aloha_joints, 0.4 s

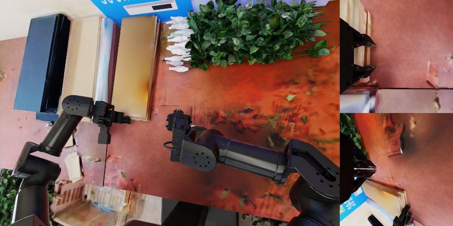R joints -48 -40 84 -119 65 2 64, 404 -9 141, 51 27 -82, 3 94 34, 3. L joints -40 48 -57 -71 -60 -70 -55, 372 312 19, -9 0 -100, 2 100 0, 56. Camera 303 -204 875, 13 30 -95, 4 -95 -29
[-0.698, 0.833, -0.993, -1.232, -1.040, -1.223, -0.967, 0.52, -0.838, -0.706, 1.471, -2.071, 1.139, 0.035, 1.117, 0.02]

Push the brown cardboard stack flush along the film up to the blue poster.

[-0.726, 0.810, -0.996, -1.191, -1.046, -1.244, -0.965, 0.51, -0.838, -0.706, 1.471, -2.071, 1.139, 0.035, 1.117, 0.04]
